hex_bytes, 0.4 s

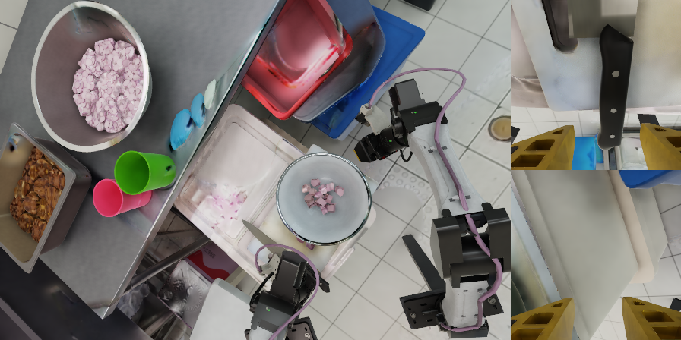R 19 860 16, -58 77 -26, 67 63 38, 32. L -125 803 -329, 15 98 -12, 54 2 84, 45. Camera 869, -32 95 -4, 95 32 0

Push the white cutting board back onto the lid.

7D67118E67FE7F6808A547AC6FA6047E07FD82484F
